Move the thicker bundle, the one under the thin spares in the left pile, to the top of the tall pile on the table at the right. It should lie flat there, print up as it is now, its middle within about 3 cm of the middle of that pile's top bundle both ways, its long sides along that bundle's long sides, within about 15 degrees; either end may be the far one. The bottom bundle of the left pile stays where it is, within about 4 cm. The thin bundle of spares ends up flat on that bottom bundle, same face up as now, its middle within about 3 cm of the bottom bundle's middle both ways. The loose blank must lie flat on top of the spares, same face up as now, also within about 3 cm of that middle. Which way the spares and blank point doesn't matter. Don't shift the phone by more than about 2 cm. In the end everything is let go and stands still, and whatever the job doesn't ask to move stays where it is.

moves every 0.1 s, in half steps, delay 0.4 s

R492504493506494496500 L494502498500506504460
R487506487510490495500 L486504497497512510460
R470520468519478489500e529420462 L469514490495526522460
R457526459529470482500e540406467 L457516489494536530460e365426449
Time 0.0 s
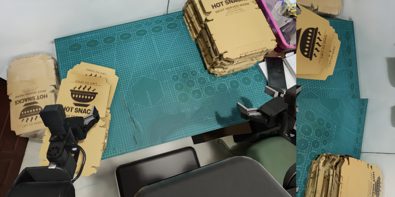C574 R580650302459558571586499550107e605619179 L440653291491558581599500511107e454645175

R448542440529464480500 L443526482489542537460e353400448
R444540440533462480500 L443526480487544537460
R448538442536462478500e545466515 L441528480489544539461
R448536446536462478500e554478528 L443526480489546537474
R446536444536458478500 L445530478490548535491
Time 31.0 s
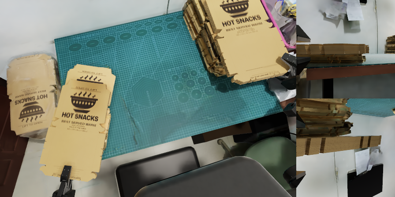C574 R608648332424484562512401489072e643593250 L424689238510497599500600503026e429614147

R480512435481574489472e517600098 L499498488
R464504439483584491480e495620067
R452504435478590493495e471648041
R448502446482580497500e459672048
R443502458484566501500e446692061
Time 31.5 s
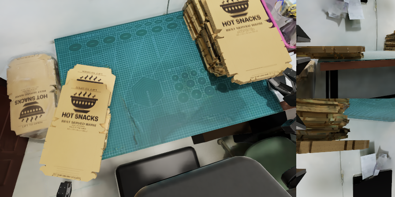C574 R609650321434491575506400493058e643574258 L423689224509501600500600499026e429609144

R452500471488546503500e438692081
R459498481492532503500e433688103
R467498488494522506500e429682122
R470500494497518508500e424678148
R468504496499516512500e419678188
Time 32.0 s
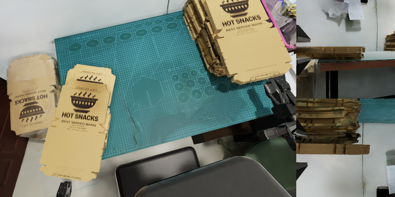C574 R604651314465498594498400498045e646571245 L423689224509500600500600500026e429609144

R456510499501512516500e417674248
R446518504503510518500e423656328
R449512511503506514500e446610414
R477496512505502508500
R498496504
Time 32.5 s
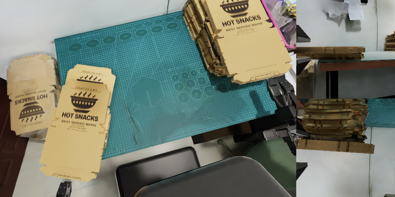C574 R606649311474504596493400502045e646576217 L423689224509500600500600500026e429609144

hold
hold
hold
hold
R500500502500500500460 L500500500500502500473
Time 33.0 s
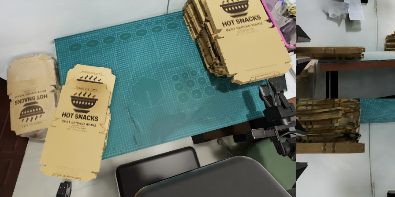C574 R600651312477501597500400501045e638594198 L423689224509500600500600500026e429609144

R500500504500500500460 L502500500500502500473
R500498506500500500467 L502500500500502500484
R500500506500500500487 L504500500
R502498506
R502500506 L504500500
R499500514 L505500512
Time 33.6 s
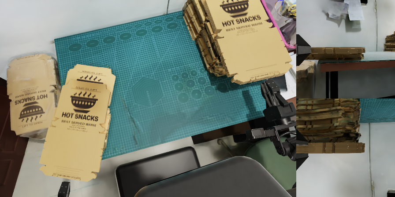C574 R600651312476500597500400500007e638594198 L423689224509500600500600500000e429609144

R494500524 L506500522
R491498538 L505498540
R491498545 L505498550
R490498553 L504498558
R488498557 L506498563
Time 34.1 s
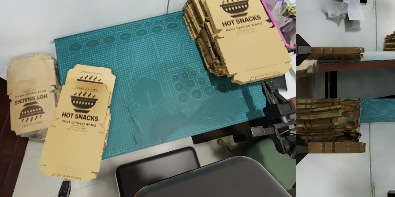C574 R599651314476500597500400500000e638595200 L423689226510500600500600500000e429609144

R488498561 L506496565
R488496561 L506496565
R488496559 L503496548
R490496557 L504496534
R493496544 L503498516
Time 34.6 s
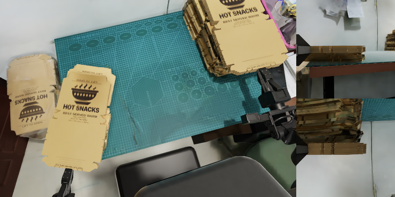C574 R597651326477501597500400501000e639601208 L424689238510501600500600499000e429613146

R496496532 L502498506
R497498516
R499498508
hold
hold
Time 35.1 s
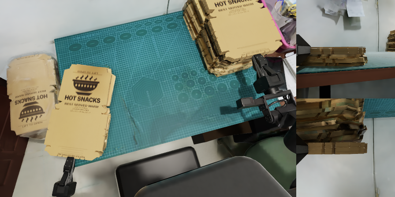C574 R595651338476500597500400500000e640606217 L425689247510500600500600500000e428616149

R505494490 L499496490
R507492478 L498492478
R513482455 L495482452
R516472439 L494474435
R518462435500502500540 L495466431498502502540
R516458439500502500540 L494460437498502502540
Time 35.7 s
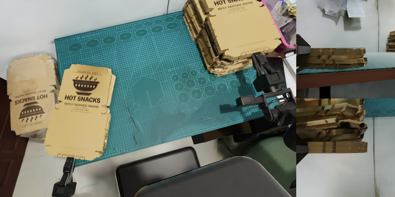C574 R595650338476500597500400500000e640605217 L425688246510500600500600500000e428615148

R511468457500500500540 L495470456500502500540
R510480473498500498540e500466476 L496482470500500500540
R507490486500500498540 L499492486498500500540
R502496494500500500529 L500496494498500500527
R502498498500500500513 L500500498500500500512
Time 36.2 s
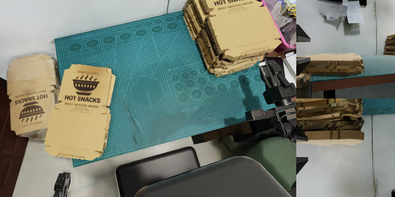C574 R598643326477500597501400500028e640597205 L424681233510499599500600501028e428605142

hold
hold
hold
hold
hold
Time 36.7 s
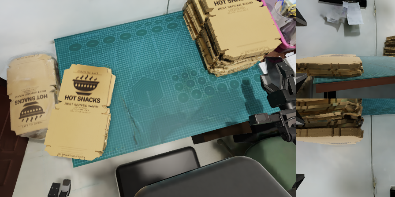C574 R599640322476500597500400500080e640593202 L423678230510500599500600500079e428601141

hold
hold
hold
hold
hold
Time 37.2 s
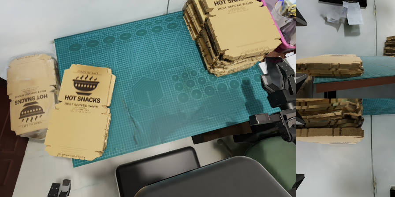C574 R599640322476500597500400500080e640593201 L423679229510500599500600500079e428602141

hold
hold
hold
hold
hold
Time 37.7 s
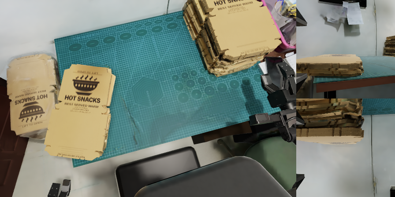C574 R599640322476500597500400500080e640593201 L423679229510500599500600500079e428602141

done
